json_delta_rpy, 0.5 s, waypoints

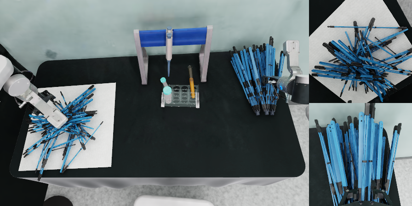R 626 -399 95, 64 -2 -77, -5 -100 -2, 26. L 458 464 201, 12 17 -98, -81 58 0, 49. Camera 152 -11 876, 42 10 -90, 3 -100 -9

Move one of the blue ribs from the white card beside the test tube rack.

{"right": {"position": {"x": -0.4, "y": -0.5, "z": -1.5}, "rotation": {"roll": -0.1, "pitch": 0.0, "yaw": 0.3}, "grip": 0.57}, "left": {"position": {"x": 0.0, "y": 1.2, "z": -0.8}, "rotation": {"roll": 0.1, "pitch": 0.0, "yaw": 0.1}, "grip": 0.69}}
